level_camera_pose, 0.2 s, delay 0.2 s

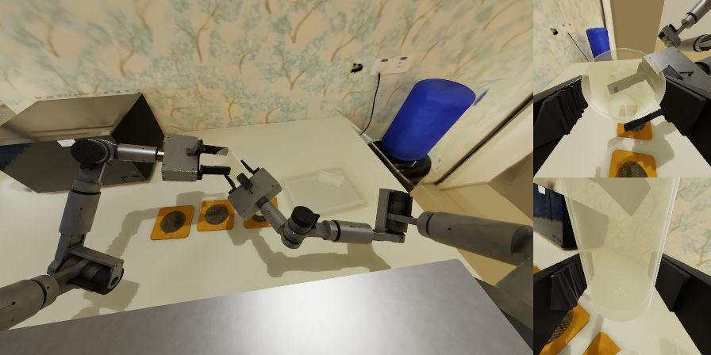R -108 449 422, -56 8 83, 76 -35 55, 62. L -136 388 410, 92 34 22, 21 8 -98, 72. Base. Head -8 49. Camera 683, -1 75 66, 100 1 0
R473612356444508583576465555062 L466597353592534522521508402072 B500500500 E500500

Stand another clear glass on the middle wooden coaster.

R473612356444508583576465555049 L468597353591534522521508402072
